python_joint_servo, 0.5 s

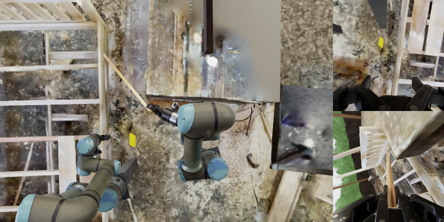R joints 80 -50 154 -238 -39 -116, 423 -34 67, 57 68 -46, -45 -21 -87, 18. L joints 67 -82 155 -170 -88 -14, 332 322 -37, 11 0 -99, 13 99 2, 88. Camera 293 -75 1390, 6 -4 -100, -26 -97 2
right.servo_j([1.392, -0.873, 2.680, -4.150, -0.687, -2.021])
right.gripper.move(0.018)
left.servo_j([1.173, -1.423, 2.707, -2.967, -1.533, -0.251])
left.gripper.move(0.088)

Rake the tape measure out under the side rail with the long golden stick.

right.servo_j([1.319, -1.152, 2.601, -4.161, -0.900, -1.908])
right.gripper.move(0.000)
left.servo_j([1.114, -0.577, 2.619, -3.640, -1.560, -0.258])
